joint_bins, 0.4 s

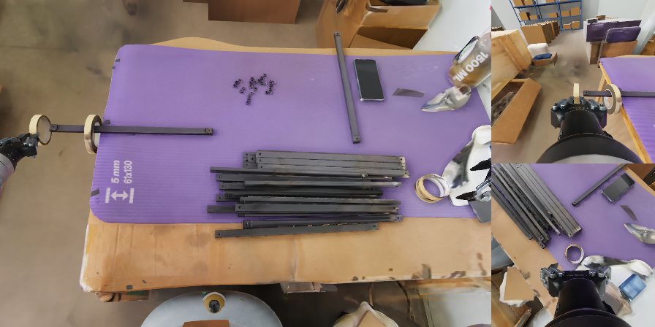R joints -97 -36 15 48 72 6 -74, 420 -688 121, 12 13 -98, 77 -64 1, 102. L joints -24 -5 66 -101 -96 25 -21, 587 483 67, 76 7 -64, 3 -100 -7, 17. Camera 161 -16 863, 39 -9 -91, -3 -100 9

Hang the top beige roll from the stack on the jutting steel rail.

110 129 139 129 136 127 136 255 130 119 128 116 118 123 106 32
